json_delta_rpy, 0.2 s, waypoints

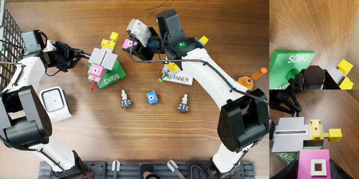R 423 52 190, 30 76 -57, 93 -38 -1, 40. L 440 259 97, 51 -55 -67, 66 -25 71, 20. Camera 30 32 906, 30 1 -95, 0 -100 -1

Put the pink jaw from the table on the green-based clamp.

{"right": {"position": {"x": 7.7, "y": 17.0, "z": -20.2}, "rotation": {"roll": -0.3, "pitch": -1.1, "yaw": 0.3}, "grip": 0.25}, "left": {"position": {"x": -0.3, "y": 0.0, "z": 0.9}, "rotation": {"roll": 0.5, "pitch": 0.2, "yaw": -0.1}, "grip": 0.14}}
